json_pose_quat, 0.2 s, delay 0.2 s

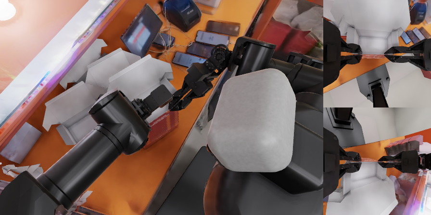R 320 -115 222, 28 66 -70, 95 -29 11, 2. L 354 -6 220, 2 -28 -96, -95 30 -11, 2. Camera 139 190 1032, 24 -32 -92, -80 -59 0
{"right": {"position": [0.320, -0.115, 0.222], "rotation": [0.189, -0.730, -0.563, -0.339], "gripper": 0.002}, "left": {"position": [0.354, -0.006, 0.220], "rotation": [0.074, 0.579, -0.803, 0.120], "gripper": 0.002}}

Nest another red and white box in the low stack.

{"right": {"position": [0.319, -0.116, 0.205], "rotation": [0.189, -0.731, -0.562, -0.337], "gripper": 0.000}, "left": {"position": [0.353, -0.006, 0.203], "rotation": [0.075, 0.580, -0.802, 0.118], "gripper": 0.000}}
